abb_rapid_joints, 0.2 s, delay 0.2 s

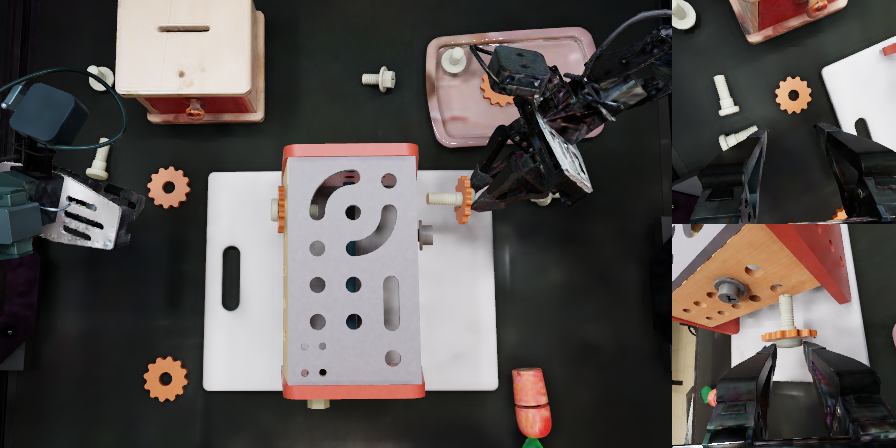R joints -49 2 45 67 58 -81, 106 -146 96, -46 65 -60, 79 0 -61, 24. L joints 13 -29 59 26 44 -75, 107 256 88, 32 -25 -91, -33 -93 14, 43. Camera 1 4 698, 12 1 -99, 0 -100 -1
T_ROB_R: MoveAbsJ [-48.7,2.1,45.5,67.4,58.2,-81.0], vmax, fine, tool0;
T_ROB_R: g_MoveTo 23.5;
T_ROB_L: MoveAbsJ [12.9,-28.8,59.5,25.8,43.9,-74.5], vmax, fine, tool0;
T_ROB_L: g_MoveTo 43.2;

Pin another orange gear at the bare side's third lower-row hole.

T_ROB_R: MoveAbsJ [-48.4,2.3,45.6,67.9,59.0,-81.2], vmax, fine, tool0;
T_ROB_R: g_MoveTo 0.0;
T_ROB_L: MoveAbsJ [15.6,-28.0,62.5,29.5,49.4,-83.2], vmax, fine, tool0;
T_ROB_L: g_MoveTo 42.5;
